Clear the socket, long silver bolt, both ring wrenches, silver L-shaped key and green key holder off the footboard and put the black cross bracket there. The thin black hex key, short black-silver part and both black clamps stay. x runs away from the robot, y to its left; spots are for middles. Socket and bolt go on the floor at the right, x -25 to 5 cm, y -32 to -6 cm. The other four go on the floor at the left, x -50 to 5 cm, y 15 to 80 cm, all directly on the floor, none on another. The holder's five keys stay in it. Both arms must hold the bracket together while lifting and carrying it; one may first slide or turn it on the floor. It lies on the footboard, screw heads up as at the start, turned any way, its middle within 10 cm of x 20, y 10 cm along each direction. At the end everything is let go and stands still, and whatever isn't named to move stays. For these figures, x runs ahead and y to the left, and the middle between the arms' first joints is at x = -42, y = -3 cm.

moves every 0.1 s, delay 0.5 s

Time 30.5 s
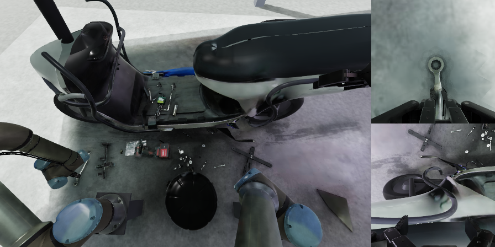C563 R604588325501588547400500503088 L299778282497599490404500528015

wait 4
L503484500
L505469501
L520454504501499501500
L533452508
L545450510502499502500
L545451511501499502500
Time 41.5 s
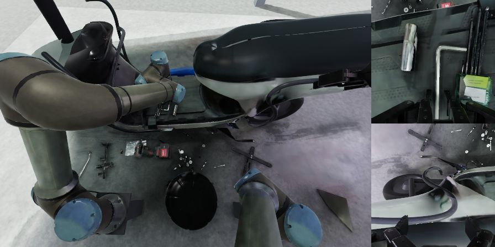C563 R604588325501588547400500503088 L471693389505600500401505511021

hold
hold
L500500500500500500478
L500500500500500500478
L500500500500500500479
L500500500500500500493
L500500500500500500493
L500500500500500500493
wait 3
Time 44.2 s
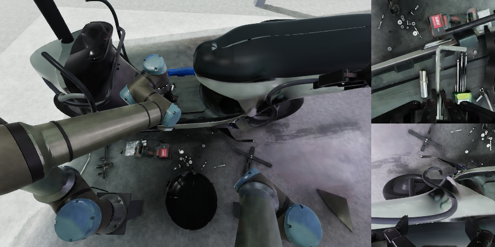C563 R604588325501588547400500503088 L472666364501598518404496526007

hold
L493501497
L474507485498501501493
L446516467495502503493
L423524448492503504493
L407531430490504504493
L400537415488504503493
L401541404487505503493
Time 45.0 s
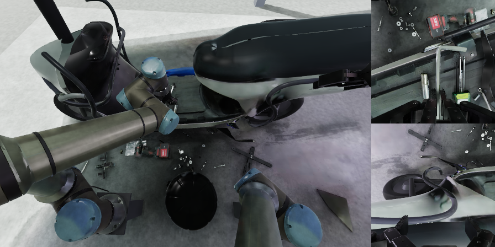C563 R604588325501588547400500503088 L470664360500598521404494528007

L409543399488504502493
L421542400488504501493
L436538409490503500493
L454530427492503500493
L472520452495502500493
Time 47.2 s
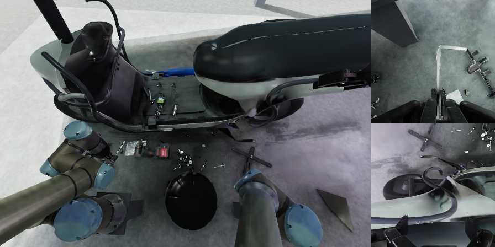C563 R604588325501588547400500503088 L396697295496599490407500537007

L425551512502493499493
L421558500502493500493
L419564487501493500493
L421568474501493500493
L426570463501493500493
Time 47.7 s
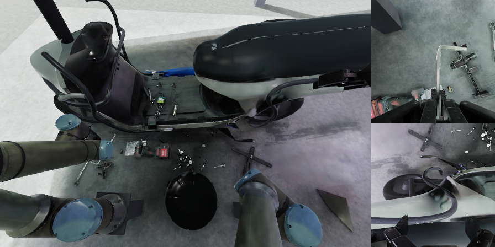C563 R604588325501588547400500503088 L379706308499600492404501529007

L433571453502494500493
L443570446501494500493
L454565443501495500493
L465560444501495501493
L475551447501496501493
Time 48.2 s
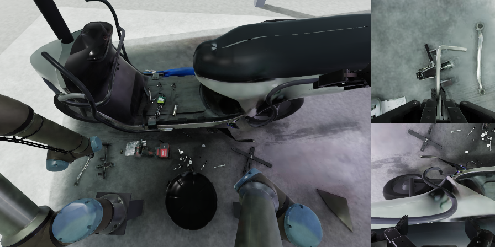C563 R604588325501588547400500503088 L340736306500600495402501517007

L483543454500496501493
L489531464
L495519478
L498508490
L499502497
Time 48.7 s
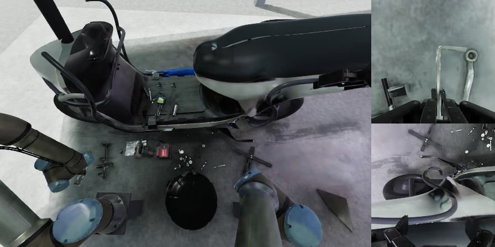C563 R604588325501588547400500503088 L317765282500600497400500509007

L499501499
hold
hold
hold
hold
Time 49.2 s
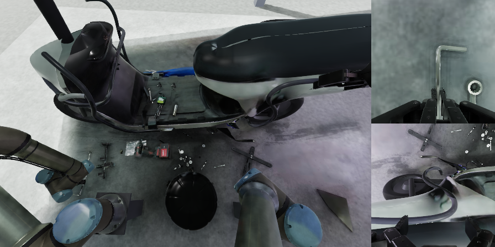C563 R604588325501588547400500503088 L314776271500600497400500506007

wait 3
L500505500
L500510500
L500512500
L500510500
L500507500
L500506500
L500503500500500500514
L500501500500500500514
L500499500500500500514
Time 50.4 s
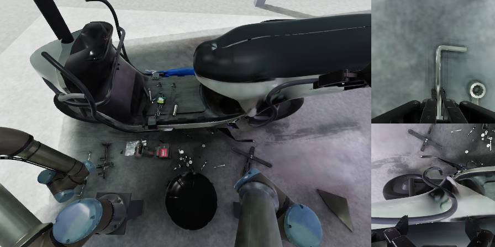C563 R604588325501588547400500503088 L313779270500600497400500506007

L500500500500500500505
hold
hold
hold
hold
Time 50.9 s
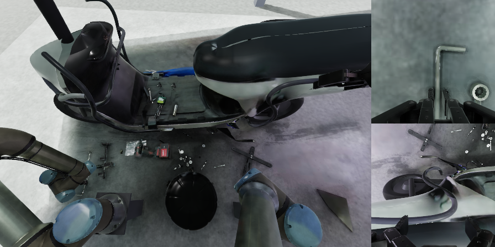C563 R604588325501588547400500503088 L313781270500600497400500506018

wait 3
L502485501
L503471501
L516455505499500501500
L528452509498500501500
L539450513496500502540
L540452513496500502540
L542453513496500503540
L542453512497500503532
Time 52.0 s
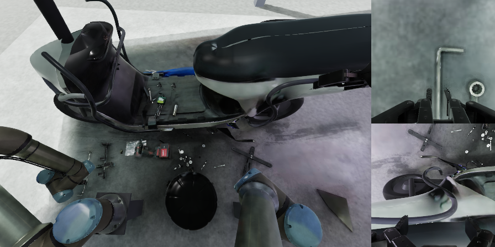C563 R604588325501588547400500503088 L315775270500600497400500506021

L543454512496501503520
L544455511496501503508
L545455511496501503500
L545455511497500503500
L545456512497501503500
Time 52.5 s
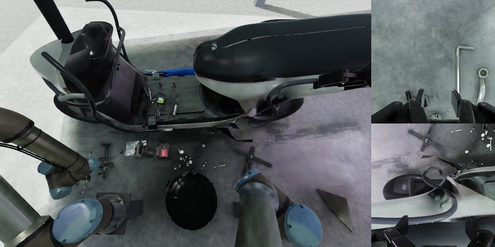C563 R604588325501588547400500503088 L332753275497600491400497506052

L546457511497501503500
L546458511497501503500
L547458510497500503500
L547458510497501503500
L549459510497501503500
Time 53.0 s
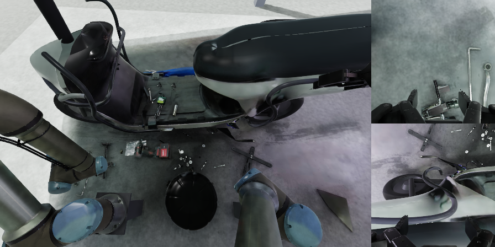C563 R604588325501588547400500503088 L352733280492599485401493507066

L549459510497501503500
L550460510497501503500
L550460510497501503500
L550461509497501503500
L550462509497501503500
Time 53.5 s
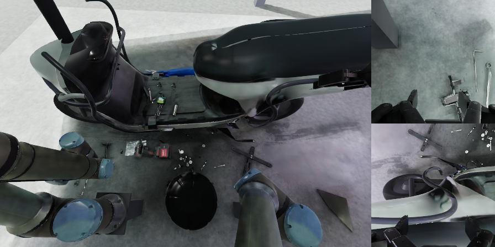C563 R604588325501588547400500503088 L371715285487597481401489508066

L551462509498501503500
L544468507498501503500
L536474506498501503500
L519487503
L508495501
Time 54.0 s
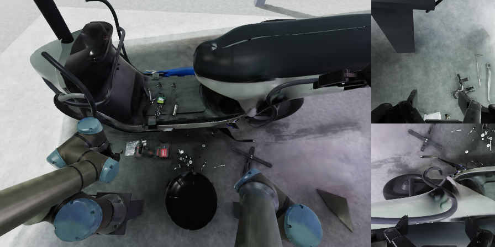C563 R604588325501588547400500503088 L395695289481595476402484511066

L500500499
hold
hold
L503499503
L509495511500500499500
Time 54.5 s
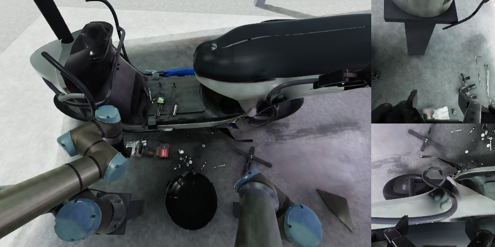C563 R604588325501588547400500503088 L411684292477594473403480513066

L518490523499500498500
L526485536499500497500
L533483548498500497500
L538482558498500497500
L542484567497500496500
L544487574498500495500
L544491579498500495500
L543496582498501495500
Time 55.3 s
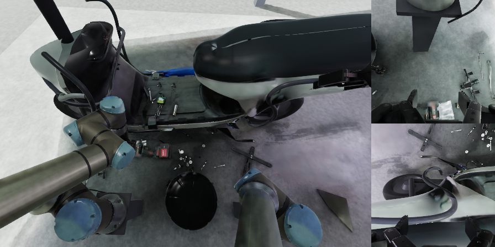C563 R604588325501588547400500503088 L418680302479594472402482513066

L540502583497501495500
L537508581498501495500
L532512577498500495500
L527516571499500495500
L521518564498500496500
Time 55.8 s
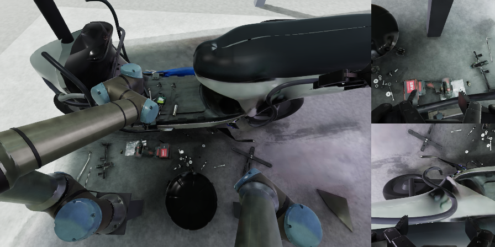C563 R604588325501588547400500503088 L435674331485594470402489514066

L517519554499501496500
L513517544499501497500
L509514531
L505509519
L502505508
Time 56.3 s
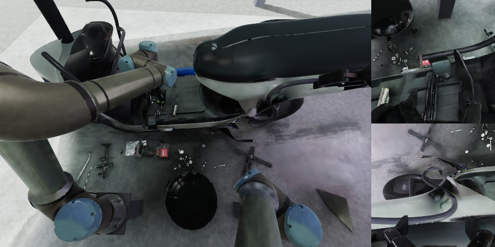C563 R604588325501588547400500503088 L452677370493594467401498515066

L500502502
hold
hold
hold
L500505498499501499500
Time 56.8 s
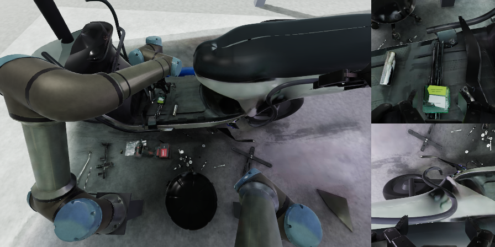C563 R604588325501588547400500503088 L457683386496594466401501516066

L500508496
L500511495
L500511495
L500511496
L500511496
L501510496
L501509496
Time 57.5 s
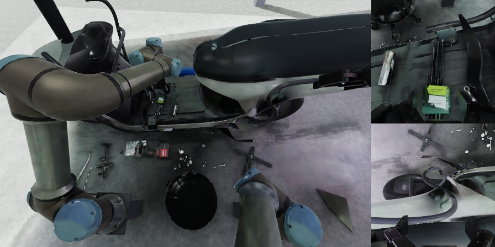C563 R604588325501588547400500503088 L457685386496594466401502517066

L501507497
L501506498
L501504498
L501503498
L501501499500501500460
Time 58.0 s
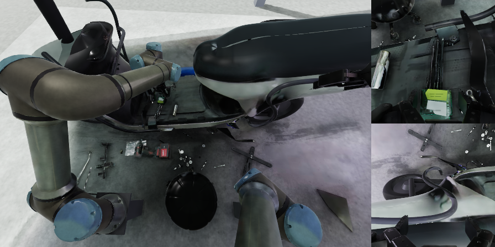C563 R604588325501588547400500503088 L456690384496594466401502517066

L502500500500501500460
L502500500500500500460
L501500500500500500460
L501500500500500500460
L501500500500500500460
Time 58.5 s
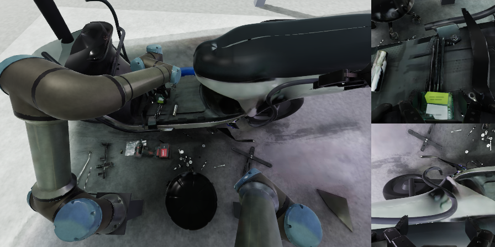C563 R604588325501588547400500503088 L456692383496594466401502517066

hold
hold
hold
hold
L501488500
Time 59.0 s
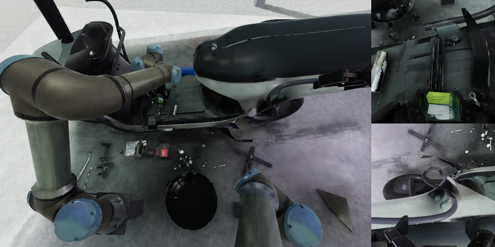C563 R604588325501588547400500503088 L456692383496594465402502517051

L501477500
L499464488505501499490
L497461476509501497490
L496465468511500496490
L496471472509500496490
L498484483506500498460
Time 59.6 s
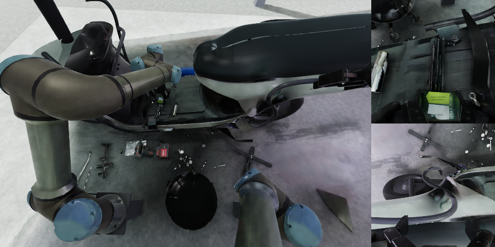C563 R604588325501588547400500503088 L456691383496594465401502517051

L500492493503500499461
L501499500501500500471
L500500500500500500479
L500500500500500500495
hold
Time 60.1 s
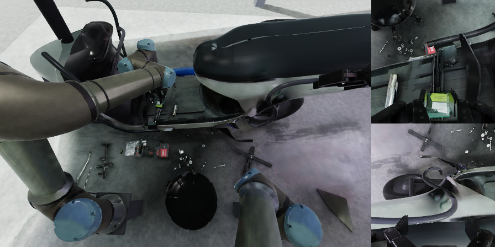C563 R604588325501588547400500503088 L455676373500597476402504518034

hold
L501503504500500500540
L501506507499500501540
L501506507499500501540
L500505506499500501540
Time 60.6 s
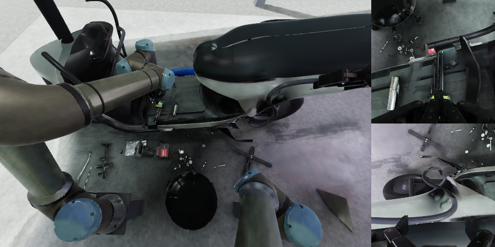C563 R604588325501588547400500503088 L455676372500598478402504518000

L501505506499500501540
L501506507499500501528
L500506506499500501516
L500505505
L500505505
